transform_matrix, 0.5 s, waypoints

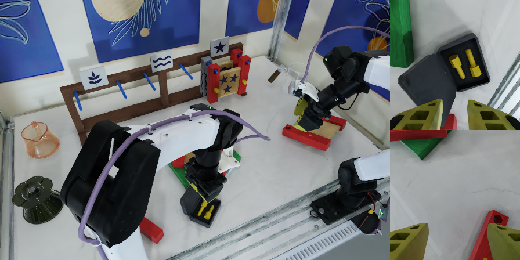R 226 -271 140, 33 44 -83, 77 -63 -3, 55. L 142 80 88, 3 4 -100, -97 -26 -4, 22. Camera -200 257 693, 65 -29 -70, -41 -91 0
right matrix: 0.540 0.773 0.332 0.226 0.634 -0.633 0.444 -0.271 0.554 -0.029 -0.832 0.140; gripper: 0.055
left matrix: 0.259 -0.965 0.029 0.142 -0.966 -0.258 0.035 0.080 -0.027 -0.037 -0.999 0.088; gripper: 0.022

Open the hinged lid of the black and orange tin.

right matrix: 0.538 0.774 0.333 0.226 0.635 -0.632 0.444 -0.271 0.554 -0.028 -0.832 0.141
left matrix: 0.627 -0.772 0.103 0.151 -0.777 -0.610 0.157 0.066 -0.058 -0.179 -0.982 0.064; gripper: 0.021
